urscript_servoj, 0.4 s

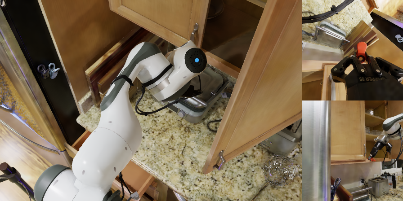R joints 4 -21 -7 -122 33 120 -42, 537 74 519, 35 49 -80, -50 82 28, 33. Camera -134 -256 1480, 47 25 -85, 48 -88 0
servoj([0.0702, -0.3584, -0.1200, -2.1301, 0.5722, 2.0912, -0.7348])
rq_move(156)

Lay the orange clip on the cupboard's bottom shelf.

servoj([-0.0172, -0.3490, -0.0857, -2.0501, 0.4042, 2.1244, -0.5262])
rq_move(254)
